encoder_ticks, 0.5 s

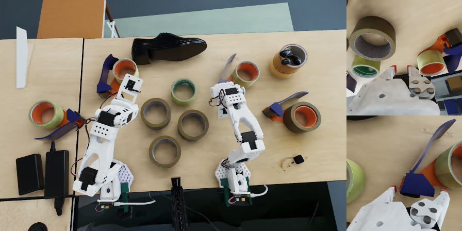R joints -11 7 10 45 -88, 274 -173 43, 46 -1 -89, 11 -99 7, 68. L joints 19 -26 11 74 89, 203 123 128, 47 -17 -86, 42 90 5, 18. Camera 6 14 696, 26 -3 -96, -5 -100 2
1924,2126,2160,2558,1051,68,2265,1753,2170,2890,3056,18

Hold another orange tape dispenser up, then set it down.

1937,2122,2156,2553,1065,12,2339,1717,2153,2923,3072,10
